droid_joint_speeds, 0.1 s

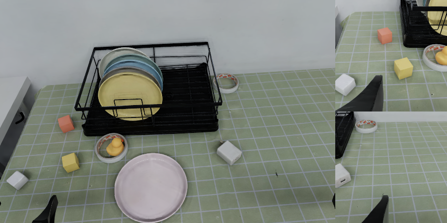R joints 0 4 -3 -4 25 2, 177 -305 176, 93 0 -38, 1 -100 1, 100. L joints -1 6 -3 1 21 -5, 182 298 178, 93 -1 -37, -1 -100 0, 100. Camera 25 23 599, 66 3 -75, 0 -100 -4

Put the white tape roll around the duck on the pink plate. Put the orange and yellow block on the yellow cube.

[0.54, 1.61, -0.94, -0.06, -0.16, 0.28, 0.00, -0.03, 0.67, -0.56, 0.06, 0.27, 0.26, 0.00]
